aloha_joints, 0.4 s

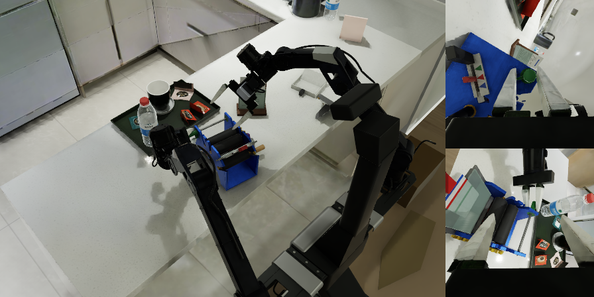R joints 23 136 -122 34 40 -79, 462 -13 218, 19 80 -57, 84 17 52, 98. L joints -16 144 -91 -24 -44 -93, 533 71 122, 42 -83 -36, 54 -8 84, 29. Camera -235 649 1148, 48 -45 -75, -69 -73 0
[-0.274, 2.507, -1.592, -0.423, -0.760, -1.619, 0.29, 0.400, 2.381, -2.132, 0.602, 0.693, -1.377, 0.99]

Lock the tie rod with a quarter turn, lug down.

[-0.265, 2.618, -2.089, 0.224, -0.824, -1.621, 0.31, 0.400, 2.381, -2.132, 0.602, 0.693, -1.377, 1.00]
